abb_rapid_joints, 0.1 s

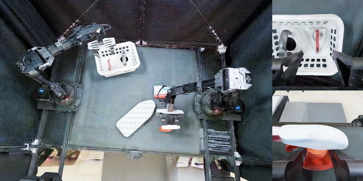R joints -3 6 43 65 67 43, -169 -183 87, -84 -1 -55, -1 100 1, 39. L joints 46 -1 10 -4 80 -62, 231 212 181, -5 -4 -100, -29 96 -3, 61. Camera -266 -4 1051, 31 2 -95, 6 -100 0
T_ROB_R: MoveAbsJ [-3.5,5.9,43.4,65.1,67.0,43.3], vmax, fine, tool0;
T_ROB_R: g_MoveTo 38.8;
T_ROB_L: MoveAbsJ [45.5,-0.9,10.3,-4.0,80.5,-62.0], vmax, fine, tool0;
T_ROB_L: g_MoveTo 61.2;

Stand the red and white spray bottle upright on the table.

T_ROB_R: MoveAbsJ [-3.2,7.5,44.0,66.5,66.3,41.5], vmax, fine, tool0;
T_ROB_R: g_MoveTo 0.0;
T_ROB_L: g_MoveTo 62.2;
